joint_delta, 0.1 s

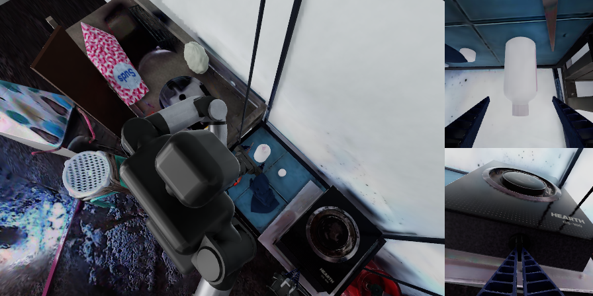R joints 40 -27 -25 -73 30 -52 -47, 143 -523 69, 94 0 -34, 9 -97 24, 9. L joints -84 15 -107 -113 17 99 139, 354 -31 126, 76 -5 -65, 6 100 -1, 99. Camera 37 -144 1196, 20 22 -95, 75 -66 0

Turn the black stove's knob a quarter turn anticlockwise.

R483534459505551483316491 L500500500500500500500501
